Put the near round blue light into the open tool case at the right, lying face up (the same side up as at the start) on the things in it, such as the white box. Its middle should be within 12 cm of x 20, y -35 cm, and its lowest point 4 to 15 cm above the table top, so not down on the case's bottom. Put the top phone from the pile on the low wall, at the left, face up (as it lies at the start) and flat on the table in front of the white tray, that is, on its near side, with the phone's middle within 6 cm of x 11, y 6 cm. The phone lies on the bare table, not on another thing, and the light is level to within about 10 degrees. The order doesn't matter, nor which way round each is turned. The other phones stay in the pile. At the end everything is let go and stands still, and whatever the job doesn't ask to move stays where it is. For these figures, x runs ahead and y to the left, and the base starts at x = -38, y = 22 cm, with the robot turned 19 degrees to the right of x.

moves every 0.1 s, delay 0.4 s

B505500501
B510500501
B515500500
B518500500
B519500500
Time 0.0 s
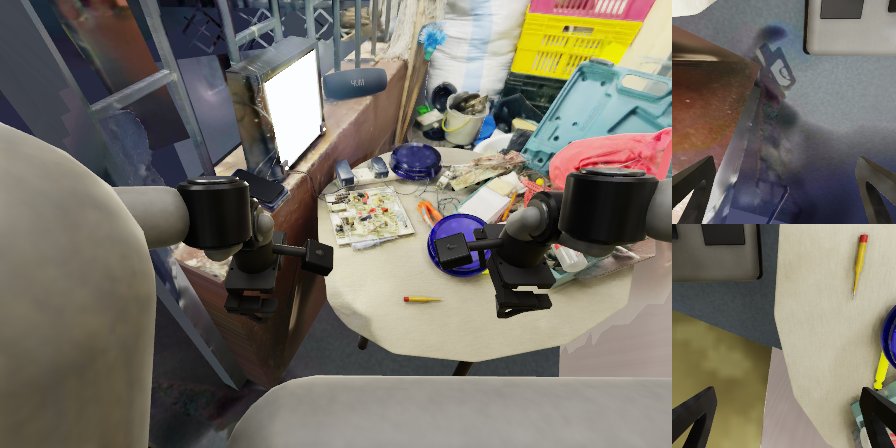C547 R564615320501600501502499600089e618528267 L474619320500600498499498400089e418530271

B519500500
B519500500
B519500500
B519500500
B519500500
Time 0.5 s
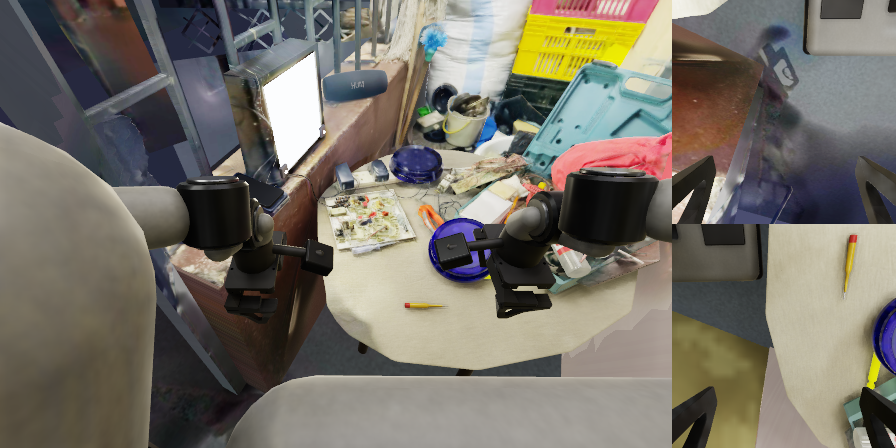C546 R559614322501600501501499600089e614527269 L469617322500600498499498400089e414528272

B518500500
B518500500
B518500500
B519500500
B519500500
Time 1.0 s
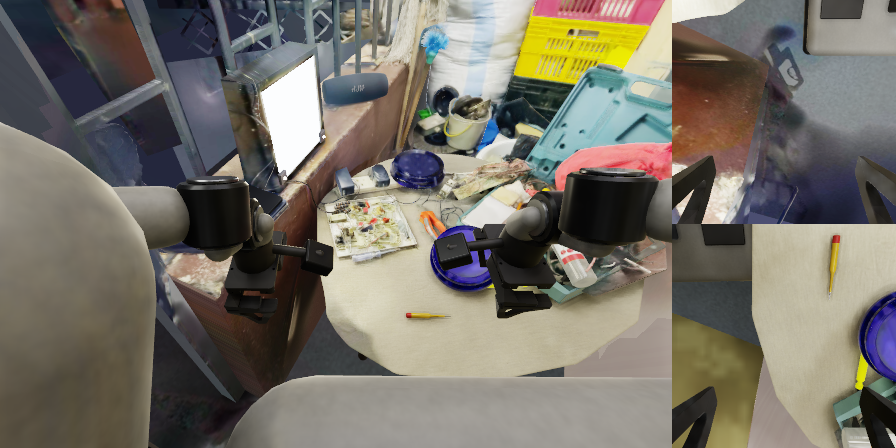C547 R563617320501600501501499600089e618530267 L473620320500600498499498400089e418531269

B519500500
B519500500
B519500500
B519500500
B519500500
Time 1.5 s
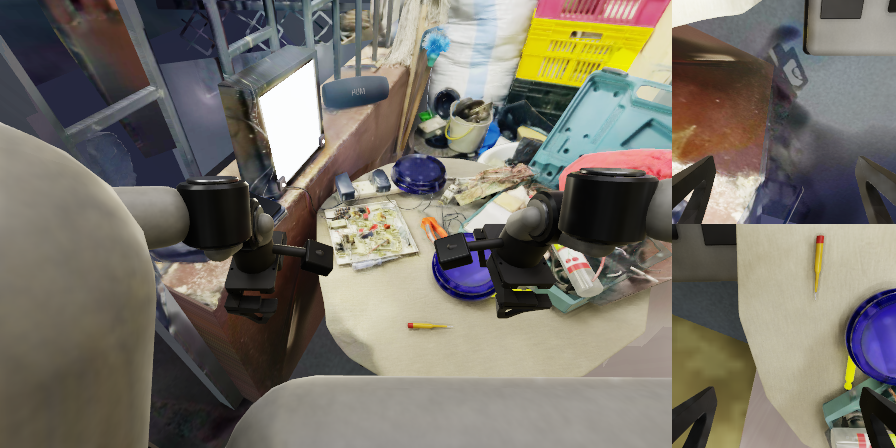C546 R560613325501600501500499600089e615526272 L470616324500600498500498400089e415528273

B519500500
B519500500
B519500500
B519500500
B519500500
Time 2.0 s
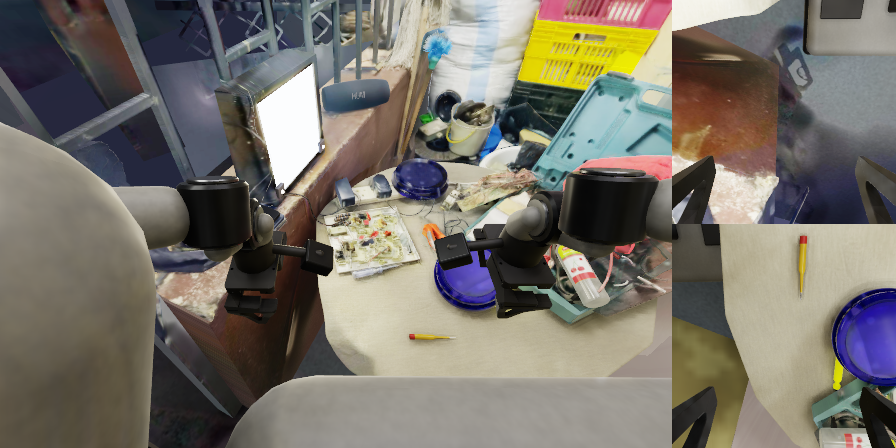C547 R560615323501600501501499600089e614529270 L469619323500600498499498400089e414530272

B514500500
B509500500
hold
hold
hold
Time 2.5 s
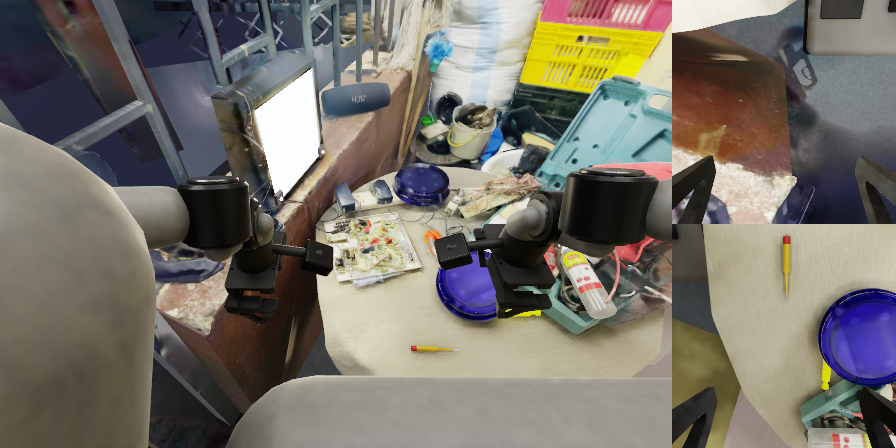C547 R561614322501600501501499600089e616527269 L471617322500600498499498400089e416529271

hold
R505508502507498500500
R509516504514496500500
R512522499515496500500
R512522498515496500500
R511520500516496500500e500497491
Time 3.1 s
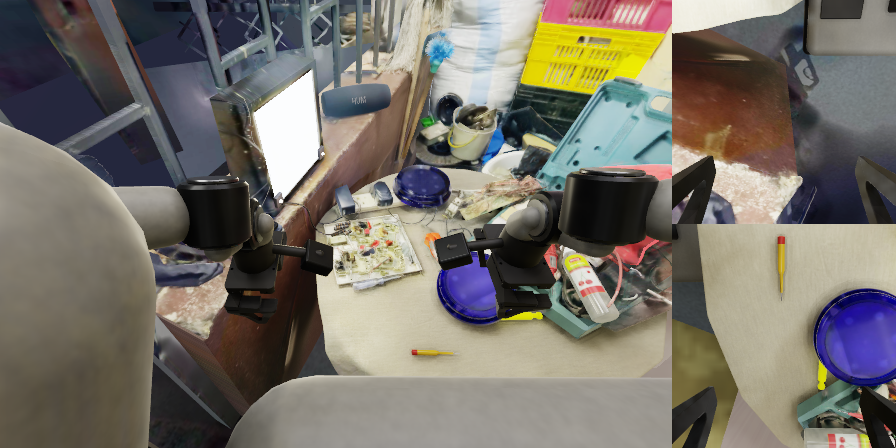C547 R561616322501600507500493600089e615530265 L470620320500600498499498400089e415531269

R511521500515496500500e499498495
R514519506516496499500
R511516510519495500500
R512524498515496500500
R515526496514496499500
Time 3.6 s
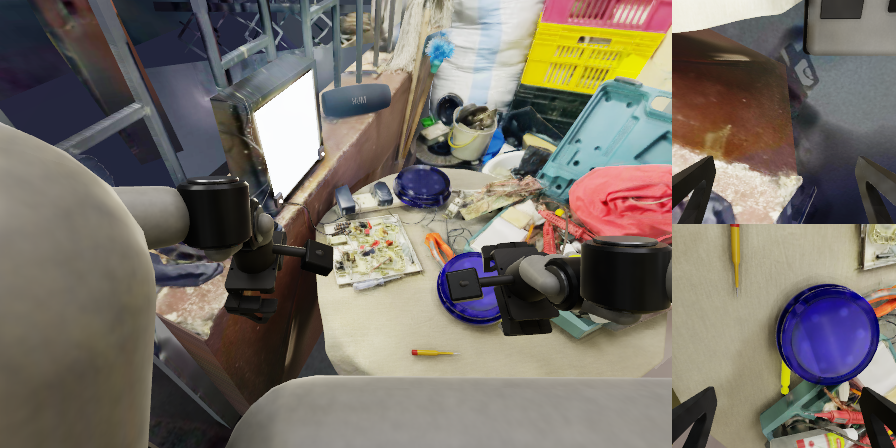C547 R567629321500594534493466594089e617531260 L470620320500600498499498400089e415531269

R513522500515495500500
R512523499515496500500
R511523500516496500500
R507522502516495501500
R507521503516495500500
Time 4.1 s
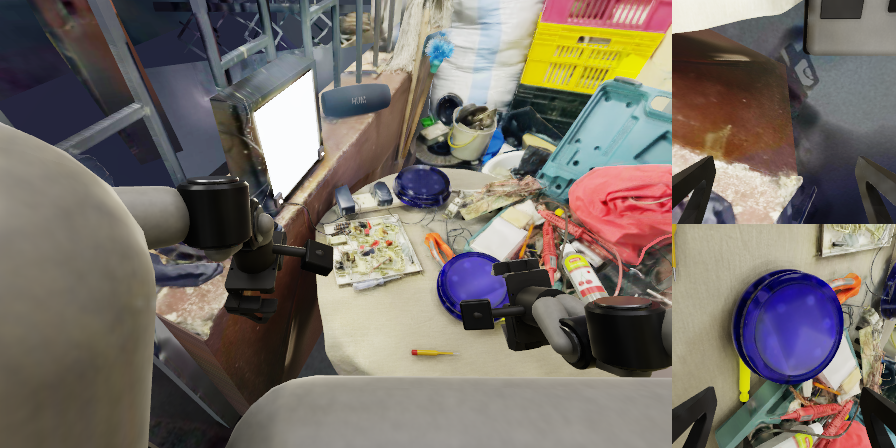C547 R573636327496577564485437576089e618538259 L470620320500600498499498400089e415531269

R508521503516495500500
R508525492513495501500
R509531482510495500500e504552450
R507529481509495500500e499549450
R501524481505496500500e497535461
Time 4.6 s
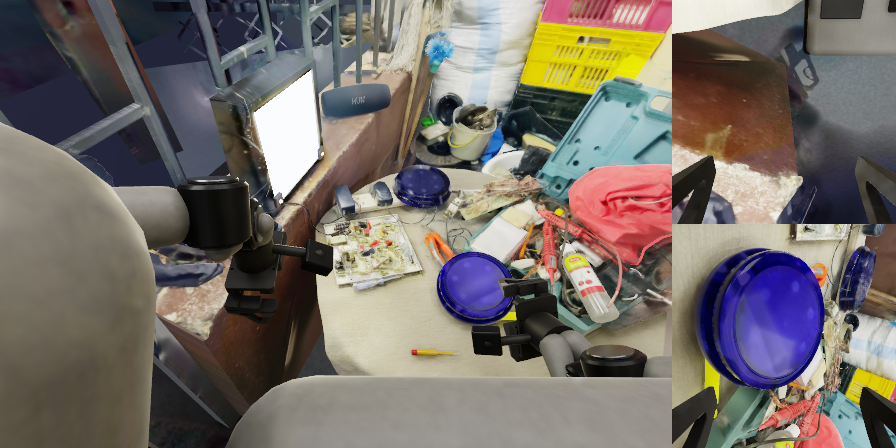C547 R578642333492553584480416551089e618553255 L470620320500600498499498400089e415531269

R499523479503497501500e493529465
R498518485502498502500
R500512494503499501500
R503507500504499500500
R503505501505499500500
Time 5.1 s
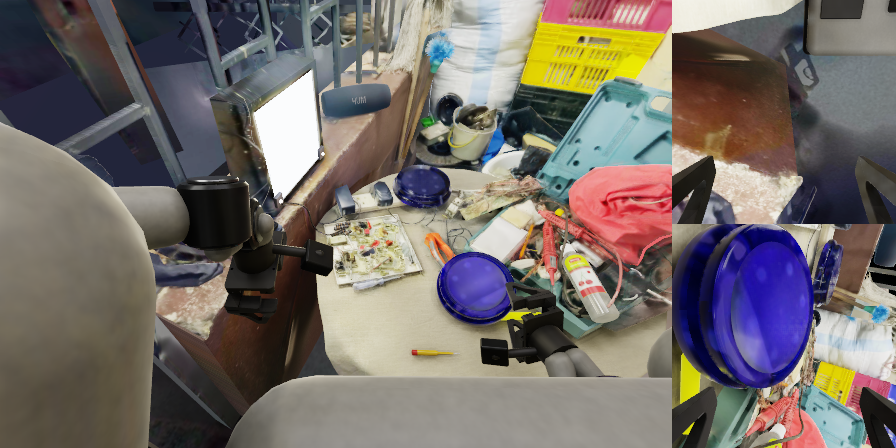C547 R582650330487540591477410536089e619570240 L470620320500600498499498400089e415531269

R502507498504499500500
R502509496503500501500
R502506498
R502503499
Re496504494
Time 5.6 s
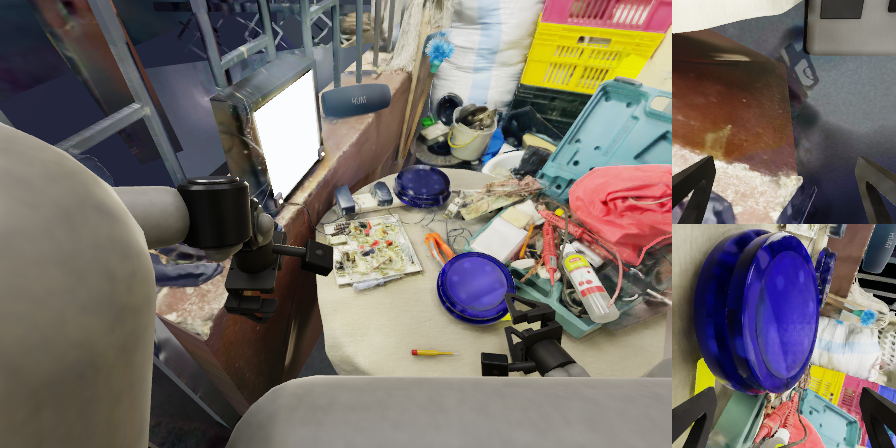C547 R583653330485533593476407529089e614579231 L470620320500600498499498400089e415531269

Re496504495
R500502499
R499502499
hold
hold
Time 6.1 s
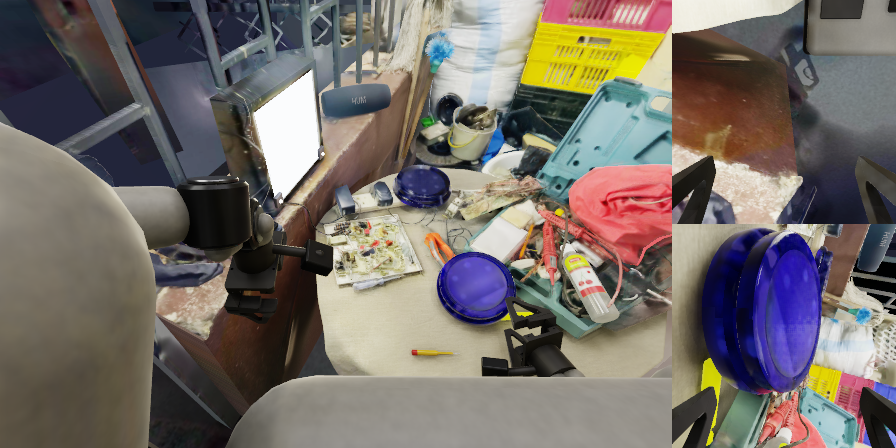C547 R584654330485530594477406526089e611583226 L470620320500600498499498400089e415531269

hold
hold
hold
hold
hold
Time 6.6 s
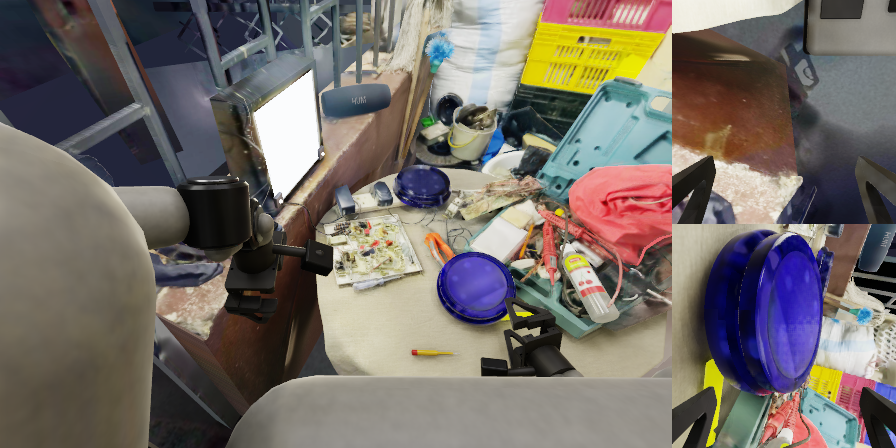C547 R583655329485531594477406527089e609585226 L470620320500600498499498400089e415531269

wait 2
R499507501
R498514502
R497517503501500500500
R495514507e480521496
R495509512e481520498
R495505516
R498499519
R499499518
R496499513e488511500
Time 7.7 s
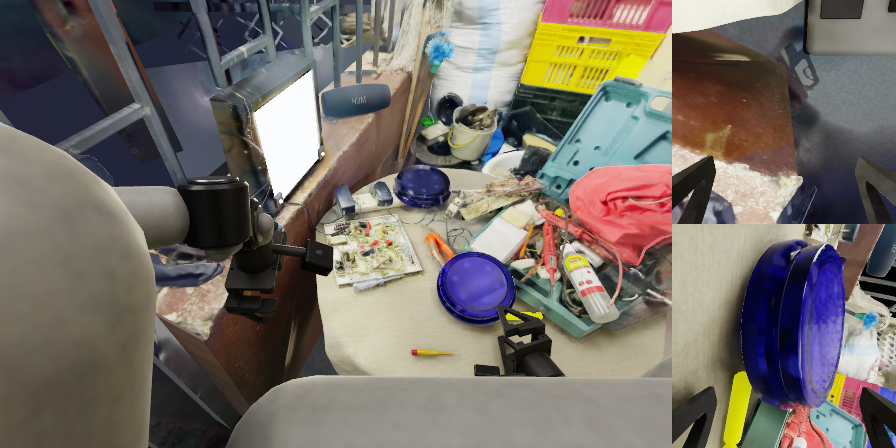C547 R582664330484531594477407527089e604591225 L470620320500600498499498400089e415531269

R496500507e487511494
R499498506
R496500504
R497500505
R498500506e490507498
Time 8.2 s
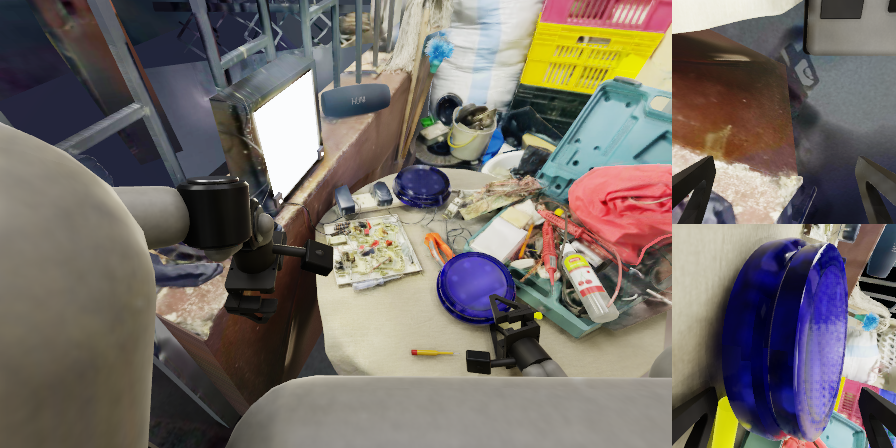C547 R582663338485530594476406526088e599597227 L470620320500600498499498400089e415531269

R497499508e488509498
R499499507
R499500504
hold
R499499502
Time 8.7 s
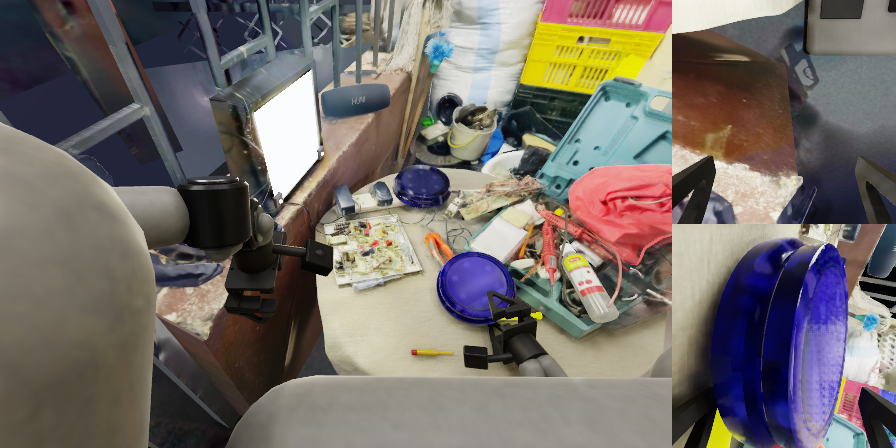C547 R581663340484530594476406526088e596599226 L470620320500600498499498400089e415531269

R499499502
R499499502
R499499502
R499499502
R499499502
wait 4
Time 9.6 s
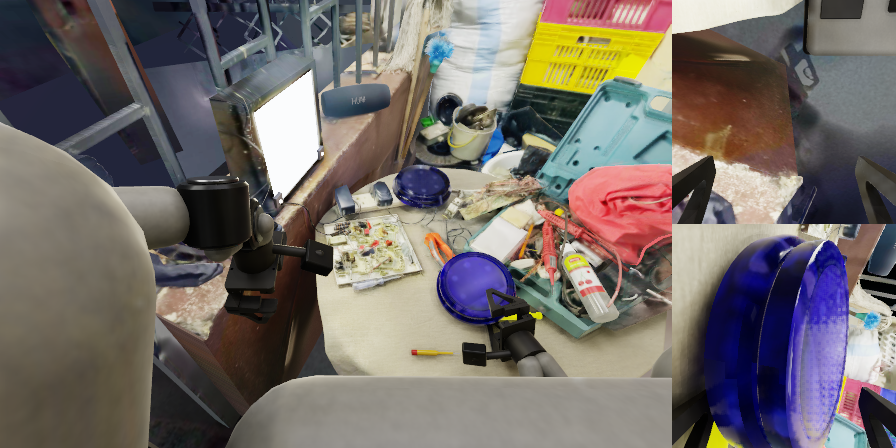C547 R581663341485530594477406526088e594600226 L470620320500600498499498400089e415531269

R500498500500500500460
R500496500500500500460
R500494499500500500460
R499491500501500500460
R501493500500500500460e495502492
R502493500500500500460e493503492
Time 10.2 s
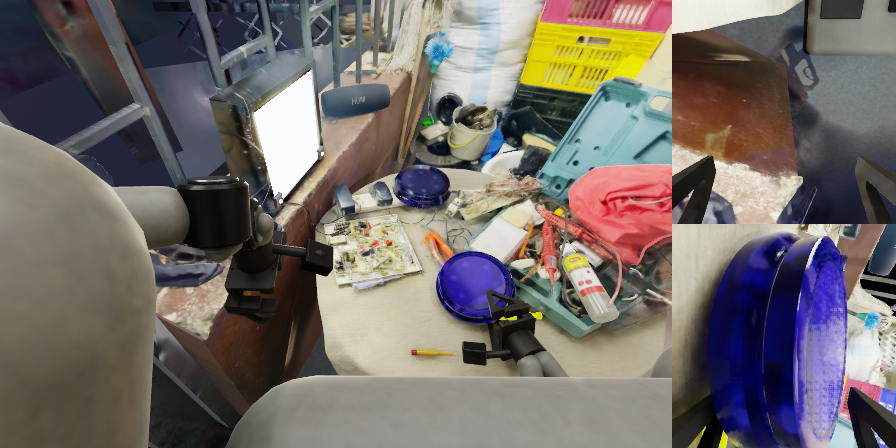C547 R581664341485531594476407527057e594600226 L470620320500600498499498400089e415531269

R503480500501504504460
R501467500501506508460
R502461502501507509460
R504462502501507509460
R510471515502510507460
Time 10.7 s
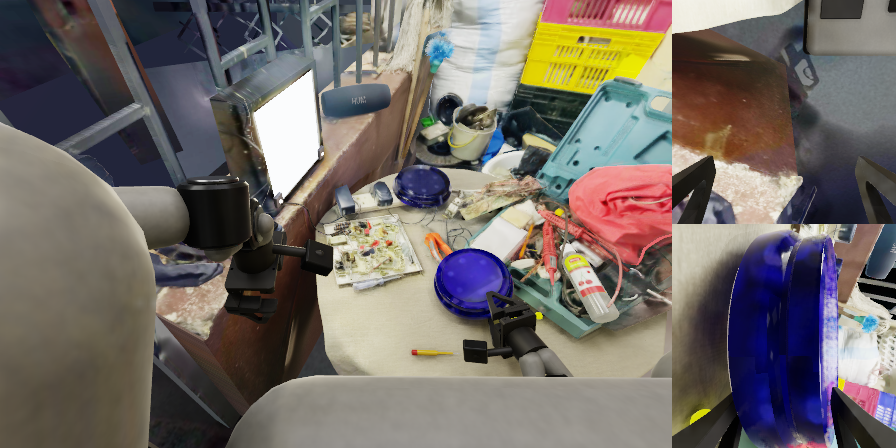C547 R580659341484531594478406527051e593600223 L470620320500600498499498400089e415531269

R516480527503513504460
R516484528503512502460
R515487529503510502460
R518493531502512502490
R521493534502513501490
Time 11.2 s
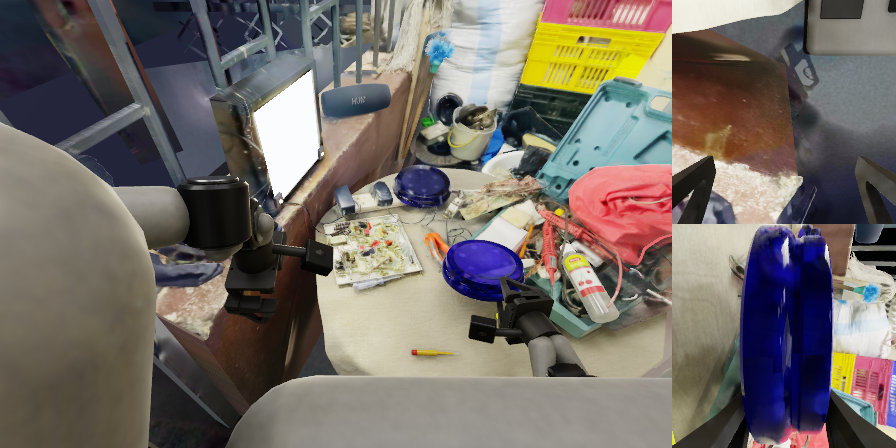C547 R584647345497530595495405530044e591601219 L470620320500600498499498400089e415531269

R518491534503512501490e494508531
R515490531504511500490e495505530
R513491525503509500490
R511491520503507500490
R508492516502506500490
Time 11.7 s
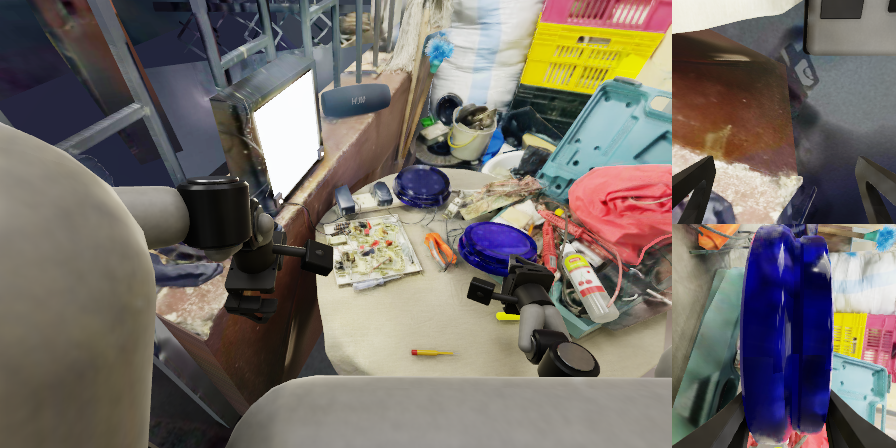C547 R593647358515531594504405530044e586606230 L470620320500600498499498400089e415531269

R504492511502503500490
R501496507
R501500504
R501500504
R499499504
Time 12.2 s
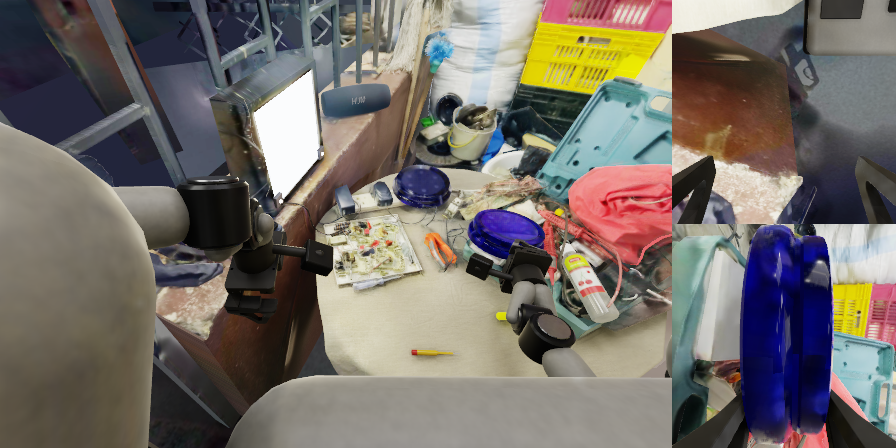C547 R598647366526530592508405529044e583608239 L470620320500600498499498400089e415531269

R498497505
R498498504
R498500503
R498499503
R498498502
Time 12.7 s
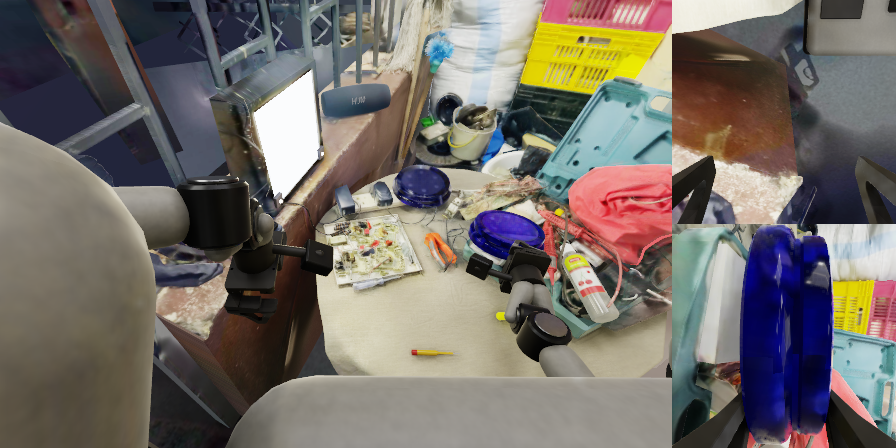C547 R599649367527530592508405529044e583608241 L470620320500600498499498400089e415531269

R498498502
R498498501
R498498501
R498498501
R498498501
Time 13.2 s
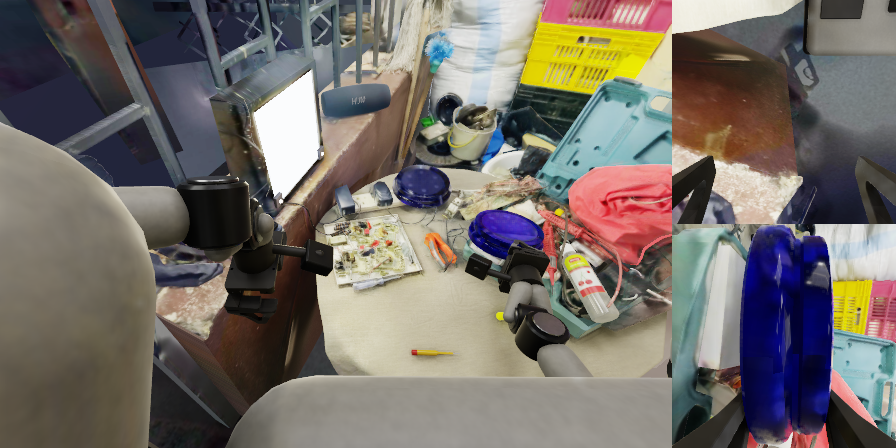C547 R599650368526529592508404528044e582608242 L470620320500600498499498400089e415531269

R499498501
R499498501
R500498501
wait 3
R500499500501501500540
R500499500501501500540
R501500500500500500540
R501502499499500500522
R501502499499500500507
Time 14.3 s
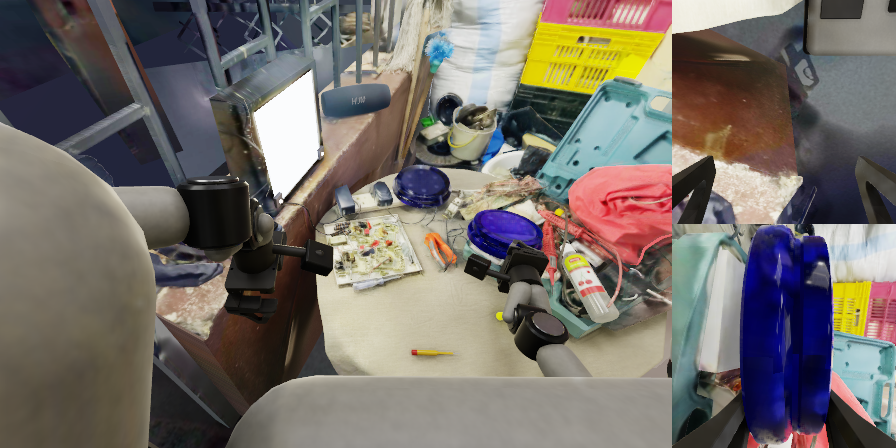C547 R598649368526528592508404527047e582608242 L470620320500600498499498400089e415531269

R501502499
hold
hold
hold
R500502495492500502500
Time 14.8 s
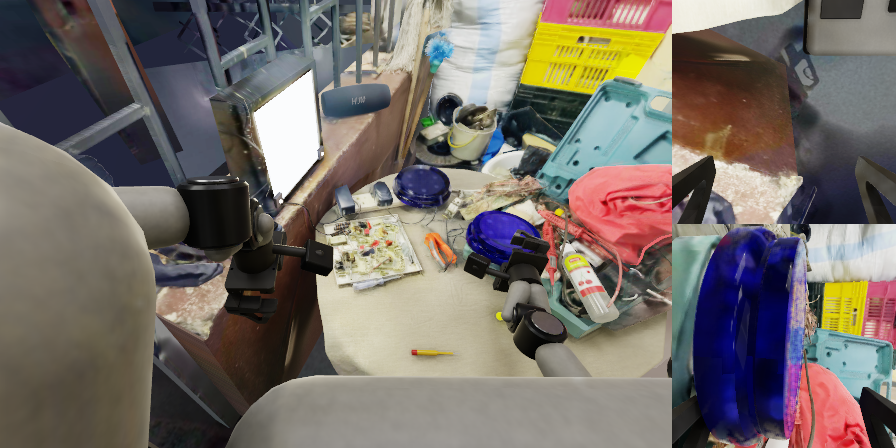C547 R598649368526527593508404526089e582608242 L470620320500600498499498400089e415531269

R499503492485501504500
R496498487487501504500
R495499481490500503500
R495501473495500502500
R496502469
R495492469
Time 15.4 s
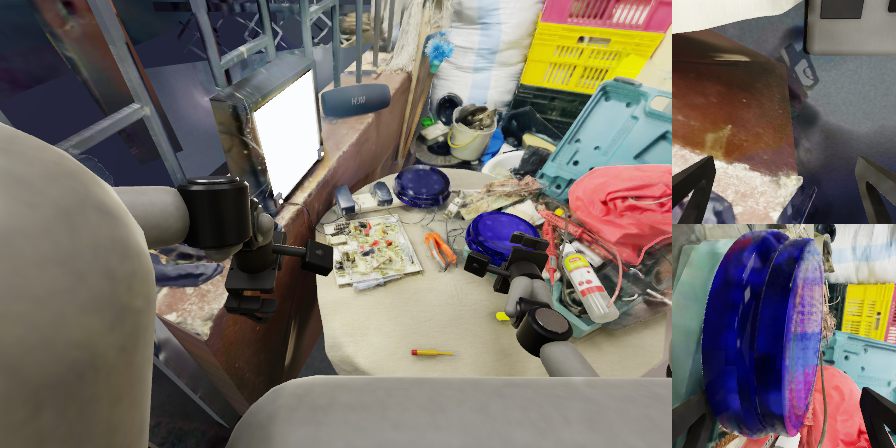C547 R597649366524542587512409540089e584607238 L470620320500600498499498400089e415531269

R495479471
R497462478e515487475
R496453482e518484479
R498471489
R499493495
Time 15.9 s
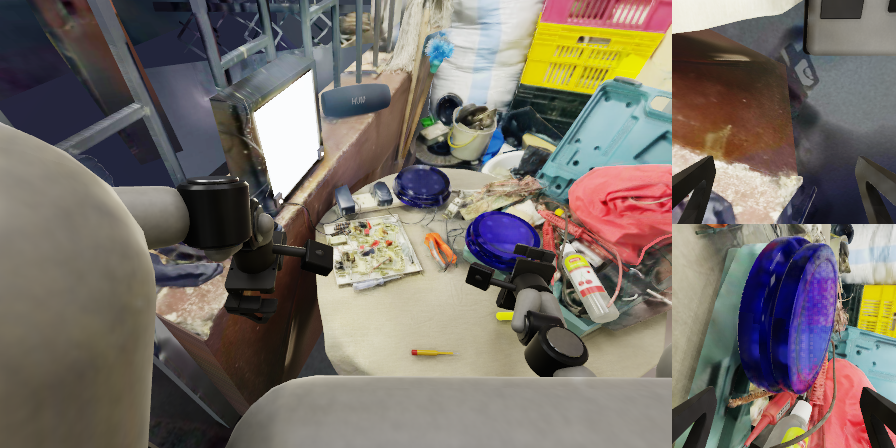C547 R593644353523546585514411544089e587605227 L470620320500600498499498400089e415531269

R501509495
R501506497
R501504498
R501504498
R501503498
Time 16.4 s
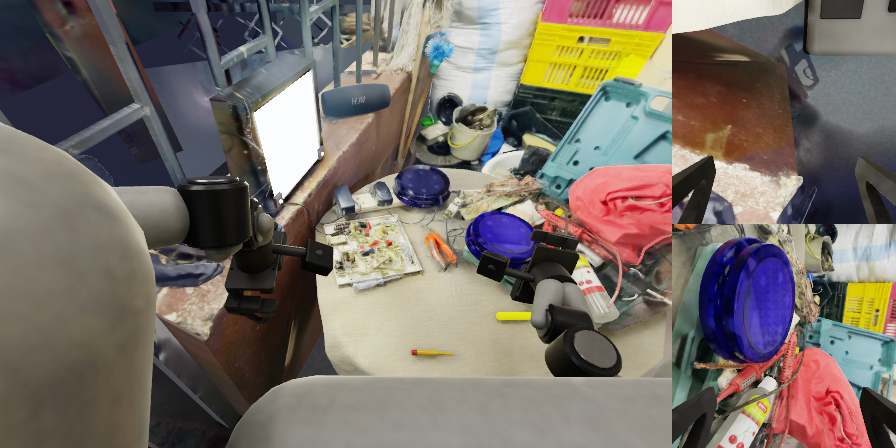C547 R593630349524545586513410543089e591601221 L470620320500600498499498400089e415531269

hold
hold
hold
hold
L499500515501505503500
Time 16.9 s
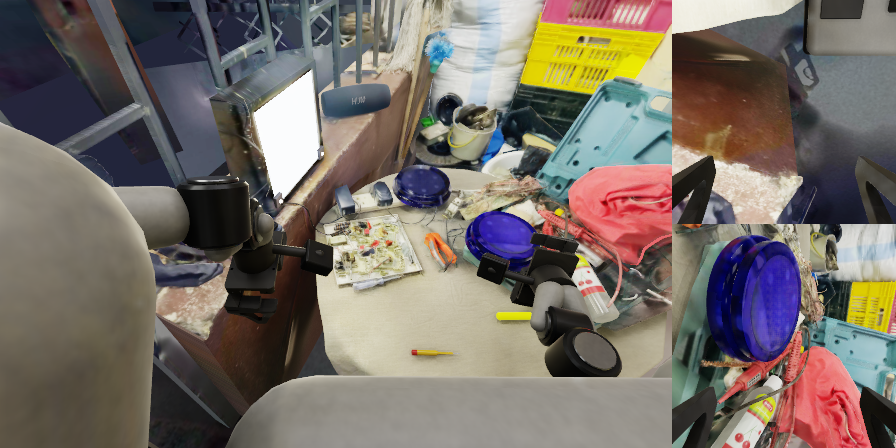C547 R593632349524546586513411544089e591601221 L470620320500600498499498400089e415531270

L497500530502510506500
L499499532502510506500
L501498532502510505500
L500500534502512506500
L499500531502510506500
L500499531502510506500
L500500533502512507500
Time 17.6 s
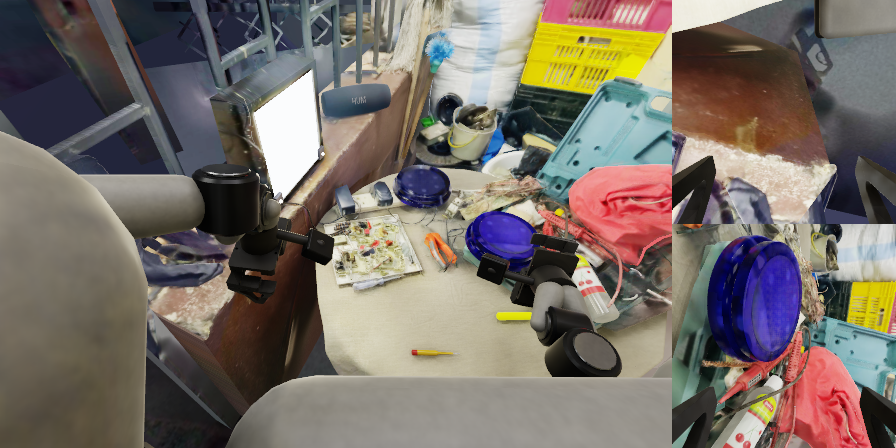C547 R593632349524546586513411544089e591601221 L469620331492600501486500401089e418532275

L499499531502510506500
L500498531502510505500
L499498536503511506500
L499498533503510506500
L494502529502508505500
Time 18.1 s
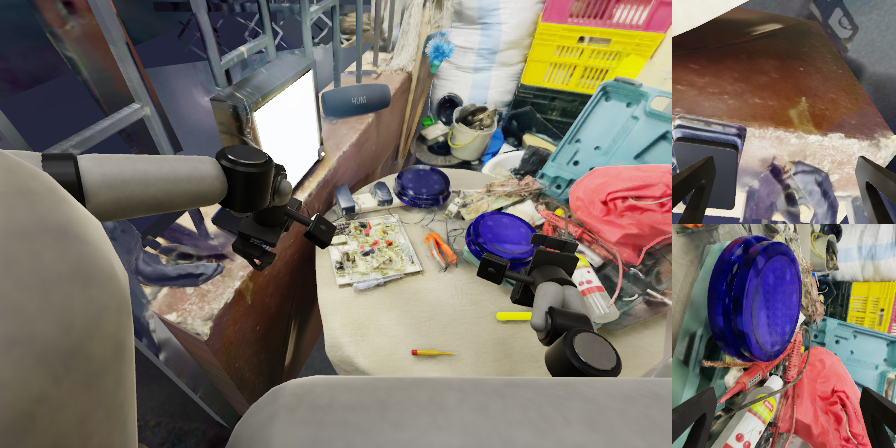C547 R593632349524546586513411544089e591601221 L467621347482598506468500405089e424534283

L488505528501507504500
L485505526501505503500
L486507517501503502500
L489509510
L489508507
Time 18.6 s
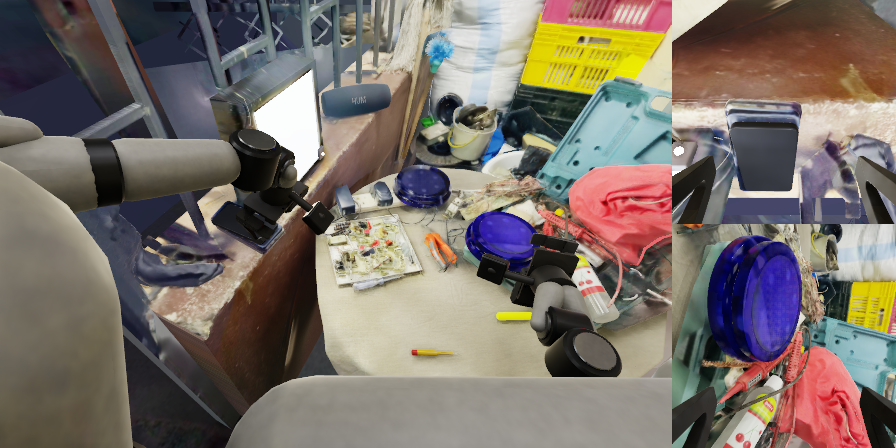C547 R593632349524546586513411544089e591601221 L465621362475596513454500411089e428536288

L491505507
L493504507
L495503506
L496503504
L497503504
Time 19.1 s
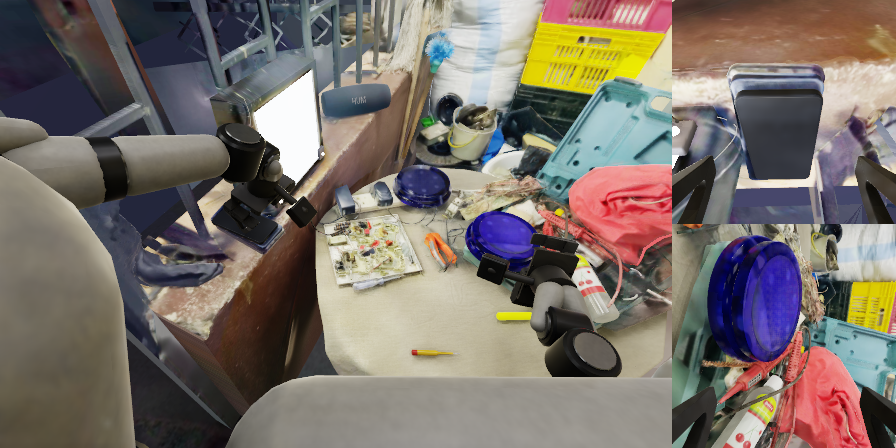C547 R593632349524546586513411544089e591601221 L457624369472595515451499413089e429538290

L497503504
L497502504
L497502504
L498501503
L500501502
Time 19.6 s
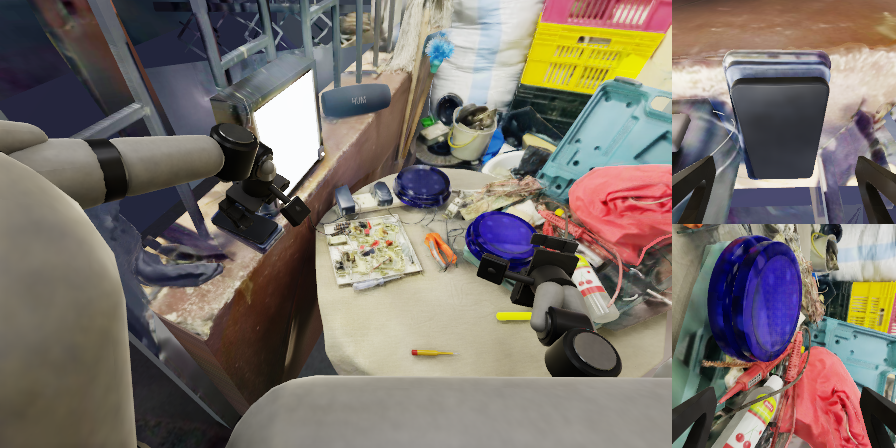C547 R593632349524546586513411544089e591601221 L454626371472595515451499413089e429539290

hold
hold
hold
hold
hold
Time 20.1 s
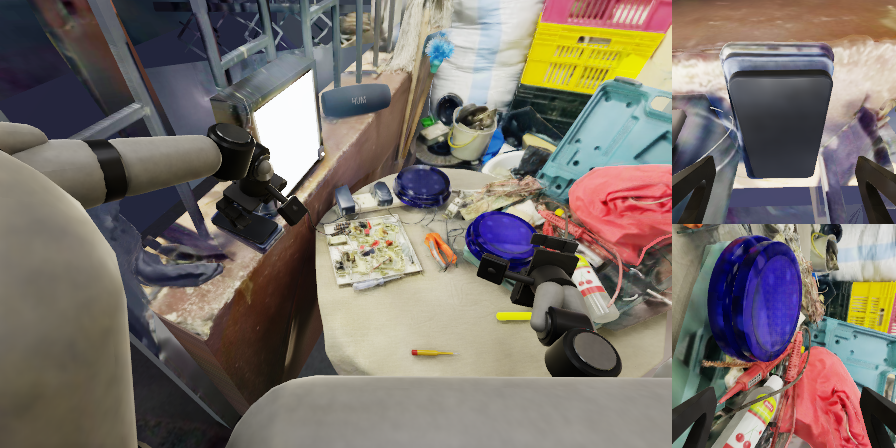C547 R593632349524546586513411544089e591601221 L454626372473595515451500413089e429540291

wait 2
L494507503
L490513506500499500500
L488515505
L493513503499499499500
L496509504
L496506503
L498506501
L499506500
L499506500
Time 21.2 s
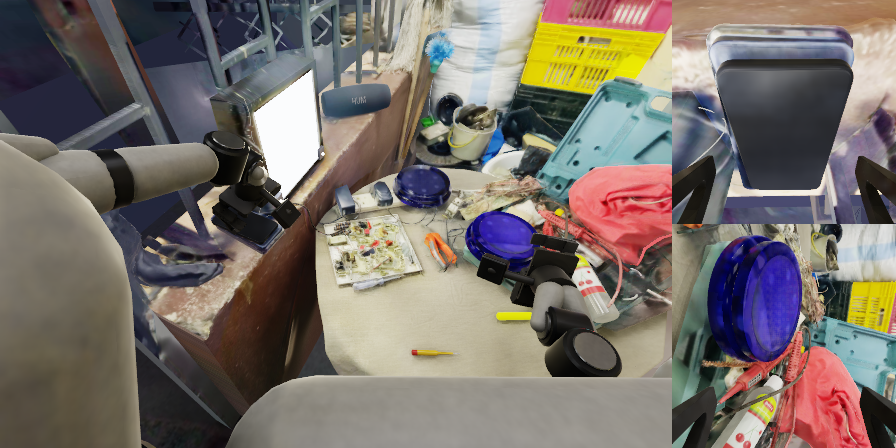C547 R593632349524546586513411544089e591601221 L449632375473595515452500412089e431543292

L499505501
L499505501
L500505501
L500503500
hold
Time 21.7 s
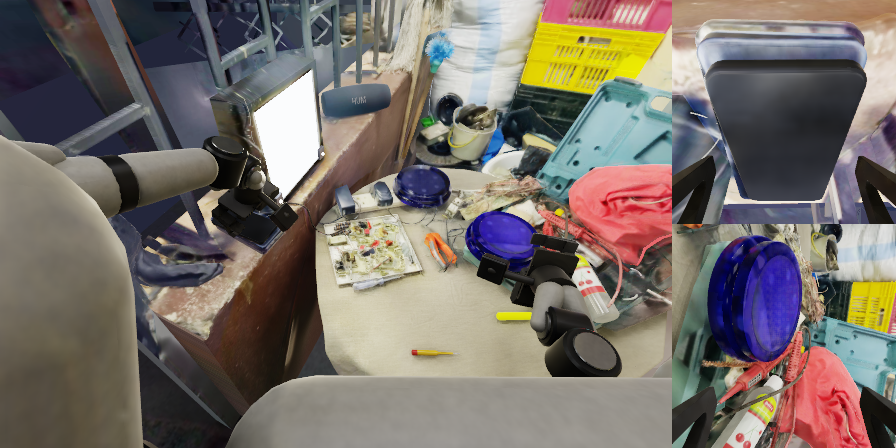C547 R593632349524546586513411544089e591601221 L448635375473595514452500412089e431545292

hold
hold
hold
L500500500500499500460
L500500500500499500460
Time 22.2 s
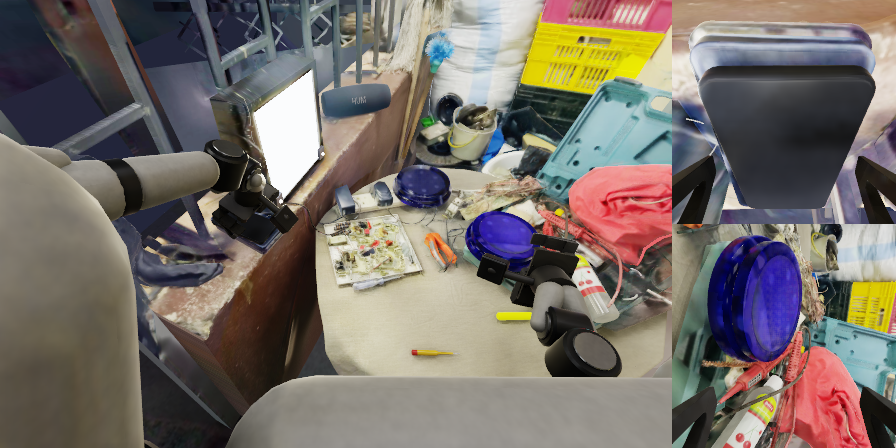C547 R593632349524546586513411544089e591601221 L448636376473595514452500412089e432546293

L500500500500500500460
L500500500500500500460
L500500500500499500460
L500500500500499500460
hold
hold
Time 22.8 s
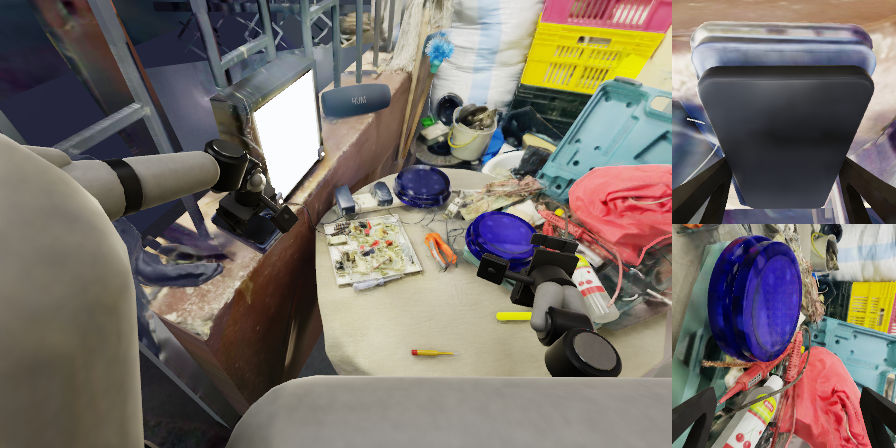C547 R593632349524546586513411544089e591601221 L448636376473595514452500412068e432546293

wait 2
L505487497
L510474495
L522478489500501501490
L525485488
L527494484
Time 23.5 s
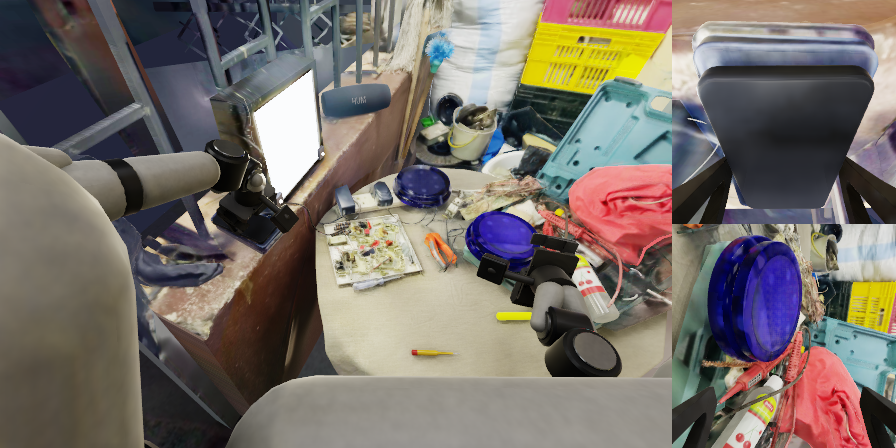C547 R593632349524546586513411544089e591601221 L448636375473595514453500412068e432546293

L528498483
L530497485
L532496486
L535497485
L533499484
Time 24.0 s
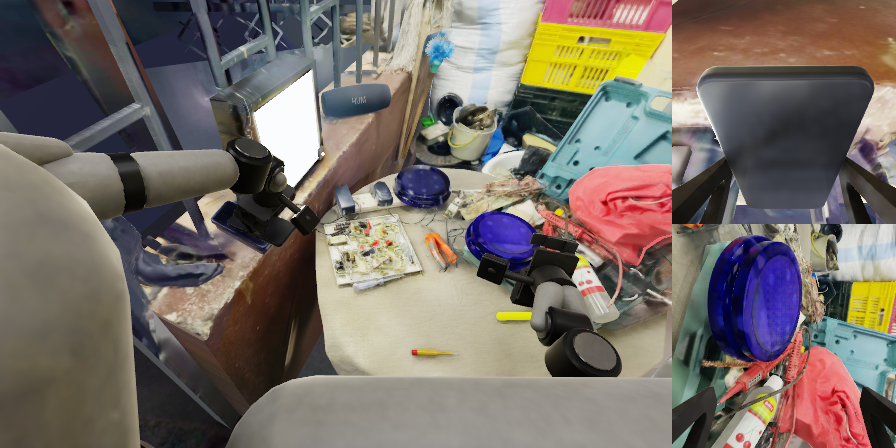C547 R593632349524546586513411544089e591601221 L461631367472595513453499412068e431543292

L531499485
L531501485
L531505484
L530507483
L529513481
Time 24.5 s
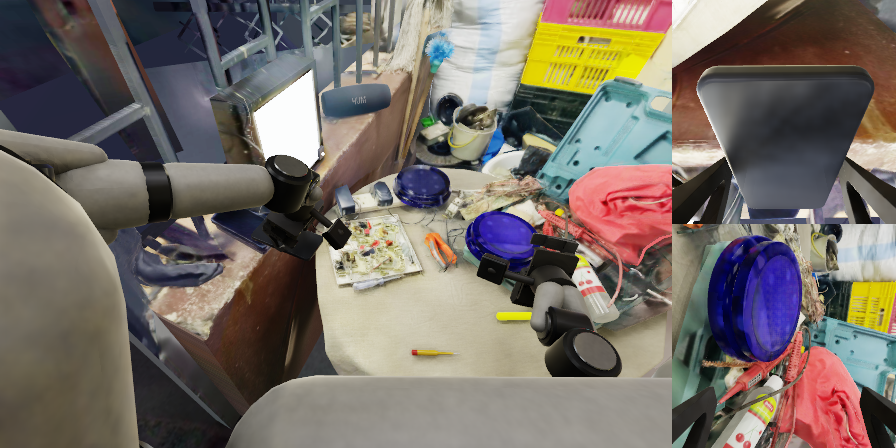C547 R593632349524546586513411544089e591601221 L477632359473595513454499411068e435545294

L526518481
L523521480
L523521481
L522522482
L521522482
